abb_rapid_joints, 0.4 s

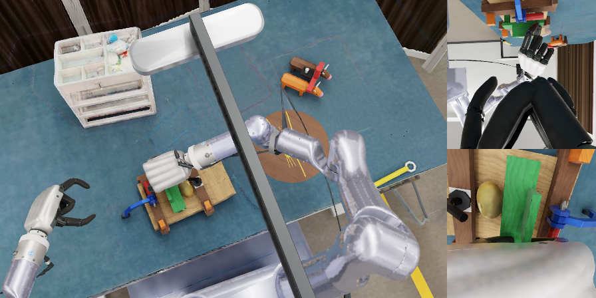R joints 55 -114 62 -50 137 45 50, 374 82 72, 8 9 -99, -23 97 7, 20, tips -12 98 110, -31 113 140, -31 74 86, -43 74 67, -58 71 57. L joints -26 -56 0 -101 91 57 -40, 338 254 194, -5 -94 -34, 100 -7 3, 63, tips 25 86 129, 45 134 145, 34 77 77, 47 83 63, 62 81 51. Camera -24 59 1262, 33 -12 -94, -35 -94 0
T_ROB_R: MoveAbsJ [55.3,-113.8,62.3,-49.9,137.4,45.4,49.6], vmax, fine, tool0;
T_ROB_R: g_MoveTo 19.9;
T_ROB_R: Set_thumb [-12.2,98.4,109.5];
T_ROB_R: Set_index [-31.2,112.6,140.1];
T_ROB_R: Set_middle [-31.2,74.1,86.2];
T_ROB_R: Set_ring [-42.6,74.2,67.1];
T_ROB_R: Set_little [-58.4,71.2,57.1];
T_ROB_L: MoveAbsJ [-26.0,-55.8,0.1,-100.6,90.9,56.5,-39.8], vmax, fine, tool0;
T_ROB_L: g_MoveTo 62.7;
T_ROB_L: Set_thumb [25.1,85.9,129.5];
T_ROB_L: Set_index [44.5,134.5,145.2];
T_ROB_L: Set_middle [33.7,76.9,77.0];
T_ROB_L: Set_ring [46.7,83.5,62.6];
T_ROB_L: Set_little [61.6,80.7,51.3];

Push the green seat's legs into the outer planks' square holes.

T_ROB_R: MoveAbsJ [55.3,-109.3,60.3,-57.5,136.0,41.2,56.9], vmax, fine, tool0;
T_ROB_R: g_MoveTo 26.6;
T_ROB_R: Set_thumb [-12.1,98.5,109.1];
T_ROB_R: Set_index [-31.1,112.0,139.9];
T_ROB_R: Set_middle [-31.2,74.1,86.0];
T_ROB_L: g_MoveTo 67.3;
T_ROB_L: Set_thumb [25.1,86.1,129.3];
T_ROB_L: Set_index [44.6,133.6,145.2];
